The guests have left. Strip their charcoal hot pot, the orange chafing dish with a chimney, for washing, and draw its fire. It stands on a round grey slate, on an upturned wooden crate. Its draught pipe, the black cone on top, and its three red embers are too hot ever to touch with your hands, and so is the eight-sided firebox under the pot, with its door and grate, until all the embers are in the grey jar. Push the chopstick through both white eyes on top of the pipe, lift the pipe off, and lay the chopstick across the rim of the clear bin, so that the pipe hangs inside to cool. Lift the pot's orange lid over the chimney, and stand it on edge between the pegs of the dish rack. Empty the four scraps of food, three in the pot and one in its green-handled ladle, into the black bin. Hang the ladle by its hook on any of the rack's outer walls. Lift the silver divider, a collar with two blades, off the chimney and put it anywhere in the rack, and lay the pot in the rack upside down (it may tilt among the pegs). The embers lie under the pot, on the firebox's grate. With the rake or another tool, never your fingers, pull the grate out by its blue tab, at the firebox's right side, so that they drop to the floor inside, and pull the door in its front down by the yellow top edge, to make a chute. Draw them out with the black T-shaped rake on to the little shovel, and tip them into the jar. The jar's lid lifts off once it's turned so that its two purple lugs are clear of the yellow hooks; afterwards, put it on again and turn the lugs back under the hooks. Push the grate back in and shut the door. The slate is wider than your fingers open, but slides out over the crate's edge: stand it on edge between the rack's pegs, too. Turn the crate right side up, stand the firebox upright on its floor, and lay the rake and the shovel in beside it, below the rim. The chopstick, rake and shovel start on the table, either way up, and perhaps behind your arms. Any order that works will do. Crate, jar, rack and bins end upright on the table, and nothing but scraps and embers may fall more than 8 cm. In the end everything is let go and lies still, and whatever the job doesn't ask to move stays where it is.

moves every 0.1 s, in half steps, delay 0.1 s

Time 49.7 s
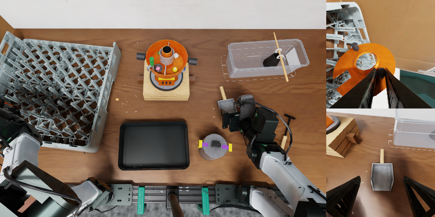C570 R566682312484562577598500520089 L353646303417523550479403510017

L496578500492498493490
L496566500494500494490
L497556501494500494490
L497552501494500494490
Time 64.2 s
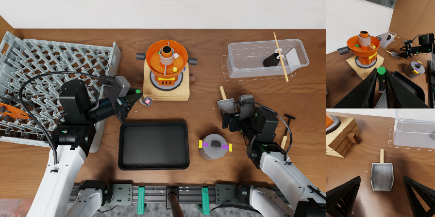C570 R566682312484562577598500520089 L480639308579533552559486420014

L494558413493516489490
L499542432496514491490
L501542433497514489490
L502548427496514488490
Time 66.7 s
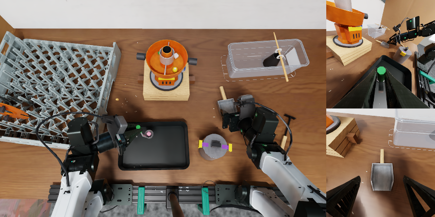C570 R566682312484562577598500520089 L478662287586527542549475416014

L501506494
L500506496
L499504497
hold
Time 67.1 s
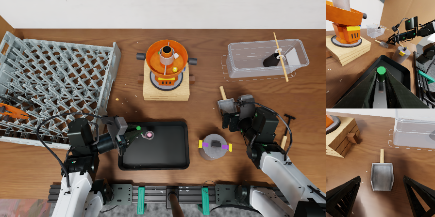C570 R566682312484562577598500520089 L479662286587527541548474416014

hold
hold
L500502500472492485490
L500502500445484472490
L500500500421476460490
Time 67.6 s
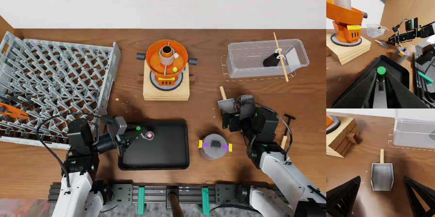C570 R566682312484562577598500520089 L479662286587526541548468419014

L499500502408472454490
L499500502403472451490
L499500502402470450490
L499500502400470449490
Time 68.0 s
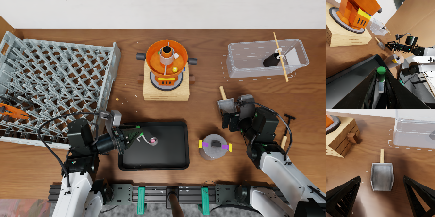C570 R566682312484562577598500520089 L479662285587526541546428447014

L499500502397470450490
L499500502397470450490
L499500502398470448490
L501498503398470448490
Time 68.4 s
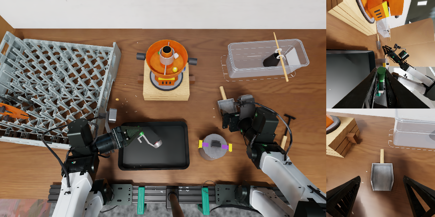C570 R566682312484562577598500520089 L479662285587525542530405496014

L501498503398470448490
L500500500395470449490
L500500500395470449490
L500500500424478464490
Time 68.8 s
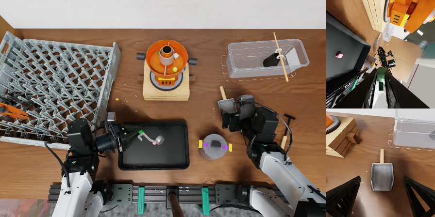C570 R566682312484562577598500520089 L479662285587525543503411545014

L502500501455486478490
L501498503477494488490
L502500501489496496490
L500500500494498499490
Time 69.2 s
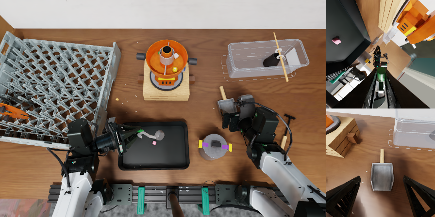C570 R566682312484562577598500520089 L479662285587524543489425565014

hold
hold
hold
hold
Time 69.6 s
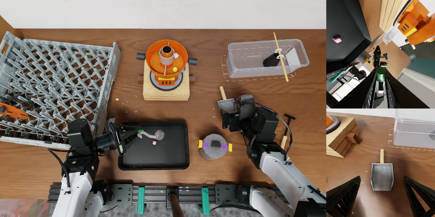C570 R566682312484562577598500520089 L479662285587525543488426567014

L493448503506500501490
L488398504511500504490
L461388514531502519490
L440412518542504532490
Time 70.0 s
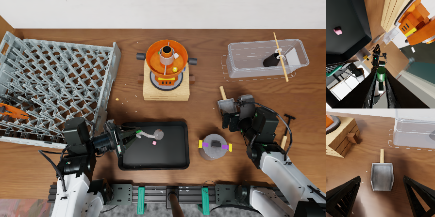C570 R566682312484562577598500520089 L477656284586528542487432572014

L425456513550508544490
L416478515557512553490
L437484516558516547490
L432486515561518550490
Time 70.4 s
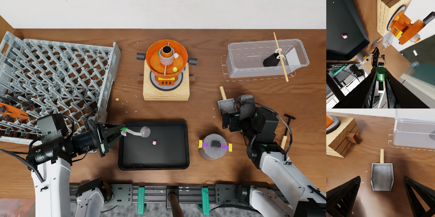C570 R566682312484562577598500520089 L466649284581537546495427568014

L425488509554516551490
L437490511546514544490
L434494509547516547490
L425492504541514548490
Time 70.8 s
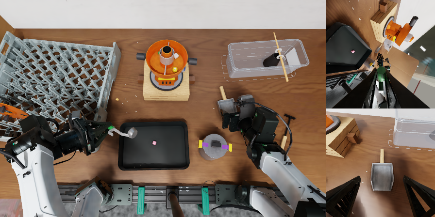C570 R566682312484562577598500520089 L456648285575543550511417554014

L438494507533512538490
L433494507535512542490
L425494504533510543490
L439494505527508537490
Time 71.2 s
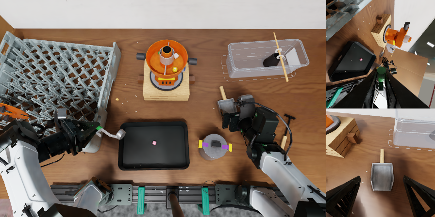C570 R566682312484562577598500520089 L445648285568548555526413542014

L435496503527510540490
L426494500527510540490
L438494502523508532490
L436494501525510536490
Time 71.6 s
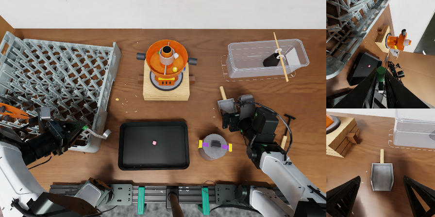C570 R566682312484562577598500520089 L434647285560552560541415532014

L426492502527508540490
L438494502523506532490
L435494503523508535490
L422492505526508541490
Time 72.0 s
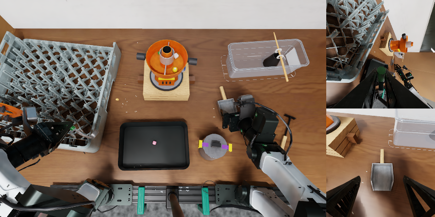C570 R566682312484562577598500520089 L425647285553554565554419523014

L431492505522506537490
L429490506527506537490
L421486507530506539490
L432486508527504533490
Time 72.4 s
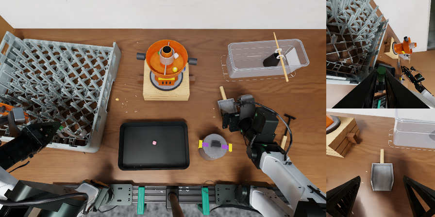C570 R566682312484562577598500520089 L414646285545555570567427515014

L430484507528506535490
L420482508530506539490
L432484508525504532490
L430484507527504533490
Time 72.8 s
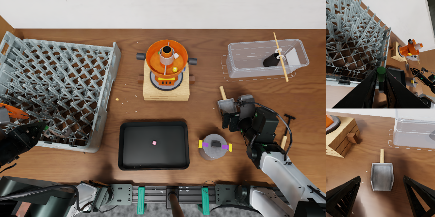C570 R566682312484562577598500520089 L403646286537554576578438507014

L421480507530504539490
L433482507525504532490
L433482507527504533490
L421480507530504539490
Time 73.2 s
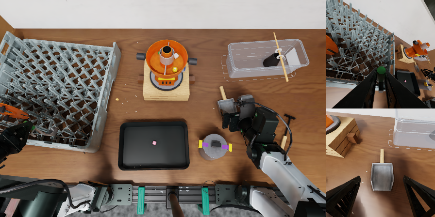C570 R566682312484562577598500520089 L393645286529551581586449501014

L434480505525504532490
L432480504527504533490
L422478505531504537490
L435480503525502532490
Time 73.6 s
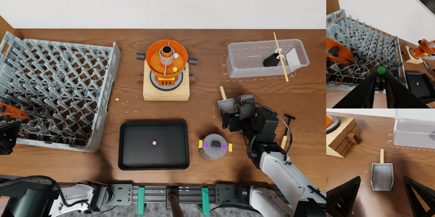C570 R566682312484562577598500520089 L383644286522547585593464495014

L432480504527504533490
L422476505530504539490
L434480505525504532490
L436482501526504530490
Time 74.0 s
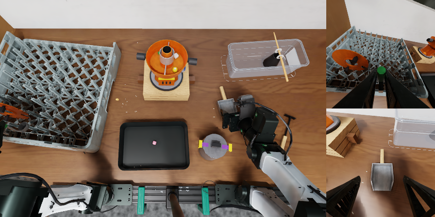C570 R566682312484562577598500520089 L372643286516541590598480492014

L426480502531504537490
L427506501531502535490
L446532500526502523490
L472552500517502510490
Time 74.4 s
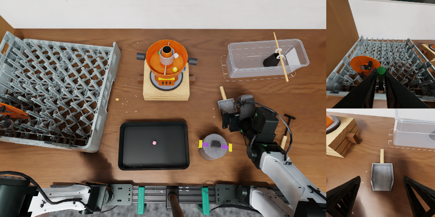C570 R566682312484562577598500520089 L361644287510533594599499490014

L492564498512502500490
L498554496509502496490
L499546495508500498490
L498540492507500500490
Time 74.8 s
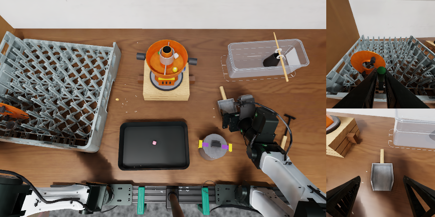C570 R566682312484562577598500520089 L359652287510530595599501489014

L501538491505500499490
L500532493505500499490
L498528492507500500490
L498524492505500499490
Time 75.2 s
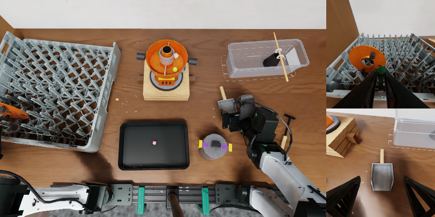C570 R566682312484562577598500520089 L359657286510530595599501489014

L499526490505500499490
L501526491505502499490
L502526489507502497490
L500520493507500500490
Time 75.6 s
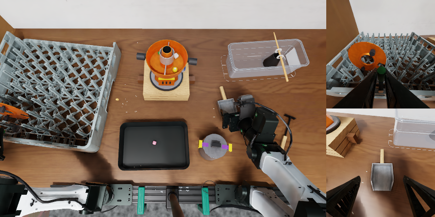C570 R566682312484562577598500520089 L359660285510530595599501489014

L496508495506500501490
L498502496507498500490
L498502496507498500490
L499502497507500497490
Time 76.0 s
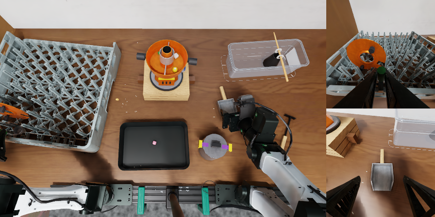C570 R566682312484562577598500520089 L359662285510530595599501489014

L499500497507500497490
hold
hold
hold
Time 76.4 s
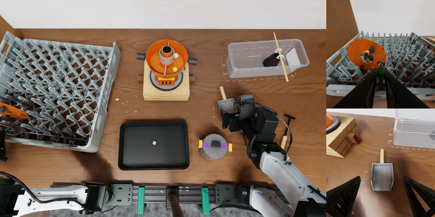C570 R566682312484562577598500520089 L359662284510527596599500489014

hold
hold
hold
hold
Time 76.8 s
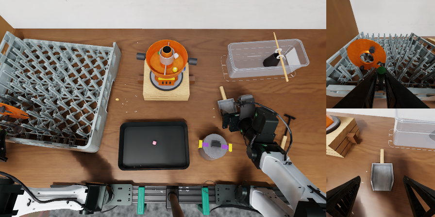C570 R566682312484562577598500520089 L359662284511527596599500489014

hold
L498508499
L498516499
L498520499
L500516500
L503518499
